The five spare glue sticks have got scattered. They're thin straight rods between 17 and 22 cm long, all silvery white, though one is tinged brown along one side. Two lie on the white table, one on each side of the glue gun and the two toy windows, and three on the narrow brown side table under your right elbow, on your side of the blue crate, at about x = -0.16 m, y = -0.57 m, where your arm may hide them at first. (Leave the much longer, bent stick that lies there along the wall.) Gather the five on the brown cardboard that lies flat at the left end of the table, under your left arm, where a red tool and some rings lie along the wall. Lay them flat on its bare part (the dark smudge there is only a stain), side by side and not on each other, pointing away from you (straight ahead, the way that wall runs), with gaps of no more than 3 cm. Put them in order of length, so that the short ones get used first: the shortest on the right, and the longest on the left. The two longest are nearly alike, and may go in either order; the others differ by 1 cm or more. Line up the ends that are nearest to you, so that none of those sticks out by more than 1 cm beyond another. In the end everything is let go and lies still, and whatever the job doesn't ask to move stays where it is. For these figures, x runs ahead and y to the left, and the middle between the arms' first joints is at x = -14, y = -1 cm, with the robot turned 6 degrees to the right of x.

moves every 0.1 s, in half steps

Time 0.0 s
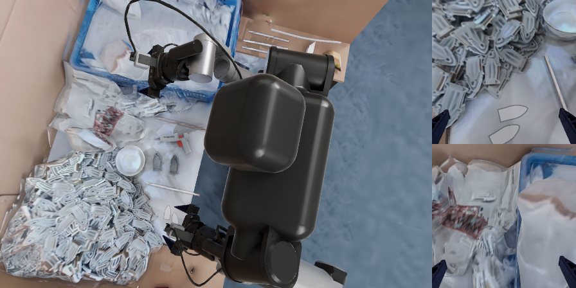C580 R435751350420560507508499600104e540745336 L458782229425559529537501593104e568719189

R519504513499502498460 L493502504500500494460
R535508527498502494460 L488504508503498489460
R572514560498504488471e557486564 L470502517506496479460
R601518584499506484490e584474583 L460506527507494467460
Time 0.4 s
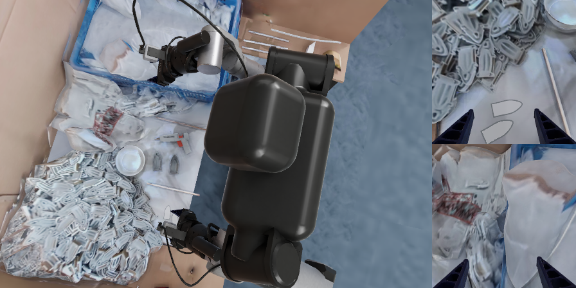C580 R446754357424565506509501600063e547743342 L455785232434569529534493594050e561726190

R613524597501508481500 L451498538505494467464
R612522594499510482500 L453500544503494468480e365576501
R614522593499510482500 L459504556498492467494e349566512
R614522593499508484500e590456534 L465506565493496469500
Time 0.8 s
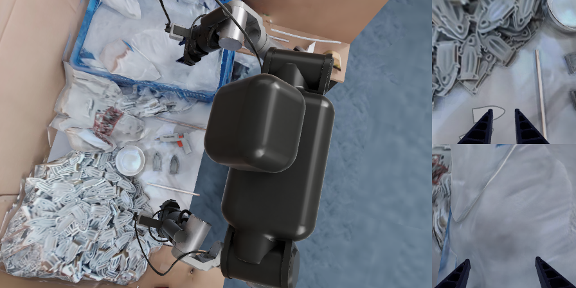C580 R469758376433574509514501599061e563737351 L448787241453585525525486596023e534741193

R618524587499508482500e592450527 L479502582489498476500
R624524584498508480500 L490502585482496480500e379522564
R627522574499508482500 L505500580482500489500e401508545
R632522569499508482500 L506498561480504498500
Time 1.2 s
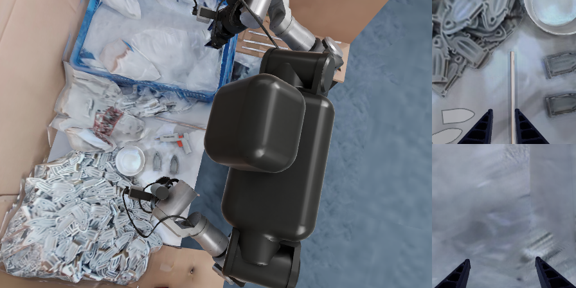C580 R494763391444582510518500598061e580728353 L446788256463592513521495598023e512746205

R636520555496508480500e572448489 L510502541487502498500
R638520548496506480500e571444485 L507498529493502498500e459494508
R642520541497504482500 L503500511e462492484
R642518534497506482500 L497498503
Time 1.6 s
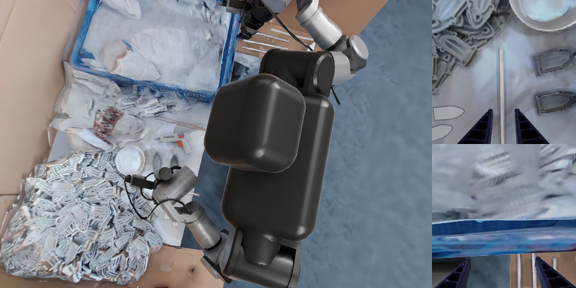C580 R523767400456589509520500598061e593718349 L447787261464593509522499598023e504745207

R645516529497506482500
R644516526497504482500 Le480492481
R626514523495506485500 Le474490476
R606512518497506489500e529458487
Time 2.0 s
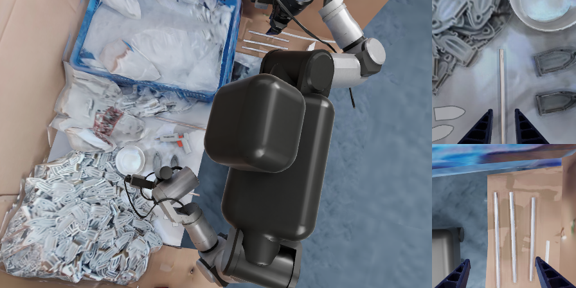C580 R550770405467594508522500597061e600711345 L447787261464593508522500598023e502744205

R571508512498502492500e523464493
R546506507498502494500
R518504503 Le479490479
R504502501 Le480490481
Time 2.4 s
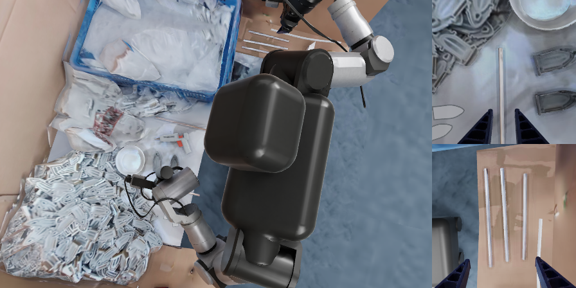C580 R558771407470595507524500597061e603707344 L448788261464593508522500598023e500744204

hold
hold
hold
R498522501500498500461 L502514499
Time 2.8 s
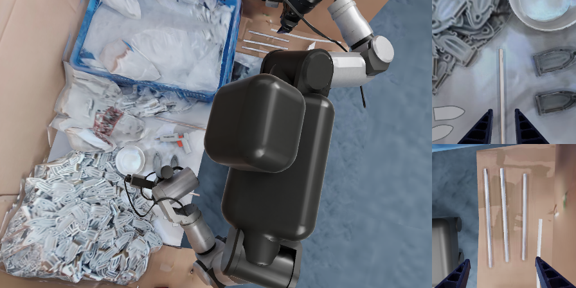C580 R558772407470595507523500597054e602708344 L447788261464593509522500598023e500743203

R494542502500498500461 L501526498
R488588502500498500475 L504554493498500494500
R483622505500498500494 L506576492497498490500e500496485
R480620498 L507574489495498491500e496496487
